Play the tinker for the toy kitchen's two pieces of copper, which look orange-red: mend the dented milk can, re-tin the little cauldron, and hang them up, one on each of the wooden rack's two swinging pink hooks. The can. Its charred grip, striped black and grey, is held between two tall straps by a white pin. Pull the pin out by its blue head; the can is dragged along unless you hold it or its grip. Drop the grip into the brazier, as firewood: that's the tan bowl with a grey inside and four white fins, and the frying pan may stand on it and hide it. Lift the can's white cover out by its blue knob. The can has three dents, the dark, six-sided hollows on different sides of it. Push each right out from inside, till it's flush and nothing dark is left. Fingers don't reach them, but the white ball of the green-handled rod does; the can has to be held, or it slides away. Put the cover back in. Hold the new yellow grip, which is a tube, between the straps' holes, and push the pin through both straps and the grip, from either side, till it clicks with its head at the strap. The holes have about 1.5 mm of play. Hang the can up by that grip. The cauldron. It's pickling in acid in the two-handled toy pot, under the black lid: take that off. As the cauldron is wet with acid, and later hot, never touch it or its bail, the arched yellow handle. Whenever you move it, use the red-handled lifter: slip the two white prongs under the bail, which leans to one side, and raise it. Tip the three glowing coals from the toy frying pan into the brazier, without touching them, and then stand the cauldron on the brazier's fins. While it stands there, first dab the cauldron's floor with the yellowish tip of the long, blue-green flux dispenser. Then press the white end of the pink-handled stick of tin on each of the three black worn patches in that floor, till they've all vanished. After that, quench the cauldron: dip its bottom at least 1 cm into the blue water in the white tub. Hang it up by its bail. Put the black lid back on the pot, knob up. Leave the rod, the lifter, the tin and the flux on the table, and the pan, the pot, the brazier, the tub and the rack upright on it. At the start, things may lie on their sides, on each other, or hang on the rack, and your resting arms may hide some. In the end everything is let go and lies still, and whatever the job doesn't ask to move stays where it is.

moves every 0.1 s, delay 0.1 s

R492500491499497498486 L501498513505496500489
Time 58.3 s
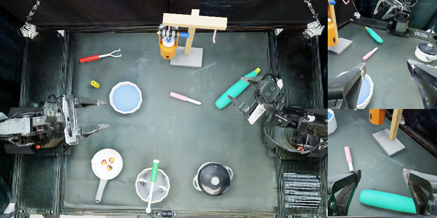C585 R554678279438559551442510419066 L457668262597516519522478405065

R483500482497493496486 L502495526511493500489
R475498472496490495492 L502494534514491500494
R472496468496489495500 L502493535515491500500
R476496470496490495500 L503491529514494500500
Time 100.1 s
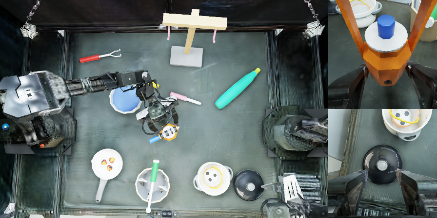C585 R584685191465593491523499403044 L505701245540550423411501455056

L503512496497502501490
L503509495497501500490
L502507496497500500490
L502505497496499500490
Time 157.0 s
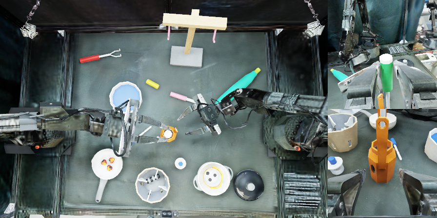C585 R517697246422544457550504413051 L505648246599505484484499401020

R500502499
hold
hold
hold
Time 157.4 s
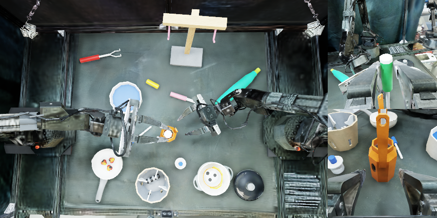C585 R517698246422545456550503413051 L505648246599505484484499401020

hold
R492508496500499500513
R484515492500499501513
R481517490500499501508
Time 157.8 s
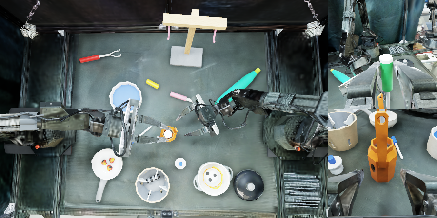C585 R516699245422545456550503414060 L505648246599505484484499401020

R482514490
R483509493
R489505496
R491504497
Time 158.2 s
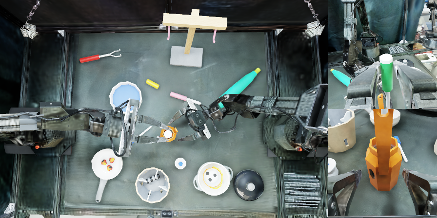C585 R510704241423544455551502414064 L505648246599505484484499401020

R492503497
R492503497
R493503496
R493502497
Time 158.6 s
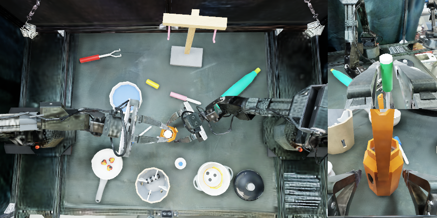C585 R507706240422544455551502414064 L505648246599505484484499401020

R493502497
R493502498
R495500499
R498500500
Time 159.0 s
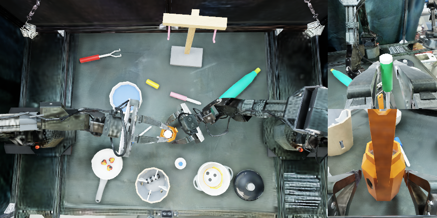C585 R504707239422544455551502414064 L505648246599505484484499401020

hold
hold
R500498501
hold
hold
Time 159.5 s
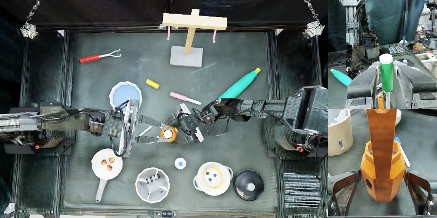C585 R504707239422544455551502414064 L505648246599505484484499401020

R500498501
hold
hold
hold
R500499501501500500460
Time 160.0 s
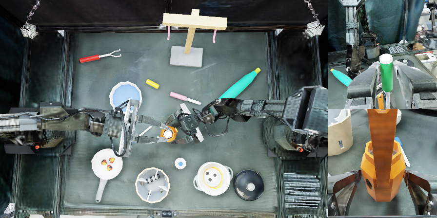C585 R504707239422544455551503414064 L505648246599505484484499401020

R500499501500501500460
R500499501500500500460
R500499500500500500460
R500498499500500500460
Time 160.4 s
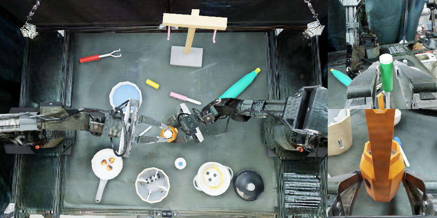C585 R504707239422545455551503414056 L505648246599505484484499401020

hold
hold
hold
hold
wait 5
